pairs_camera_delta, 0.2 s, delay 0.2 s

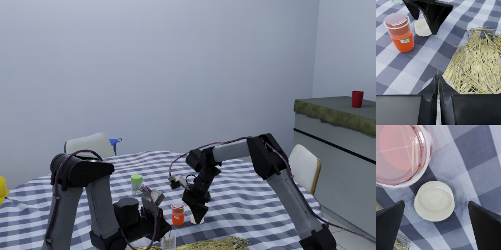R 36 336 1389, -42 88 23, 7 -22 97, 85. L -63 331 1212, 66 -11 74, 75 16 -64, 1. Camera 676, 0 -97 -23

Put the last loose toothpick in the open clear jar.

R: position x=+1 y=-1 z=+0 rotation rx=+0.3 ry=+0.3 rz=-0.4 grip=-1 | L: position x=+2 y=+0 z=+1 rotation rx=+0.0 ry=+0.1 rz=+0.0 grip=-1
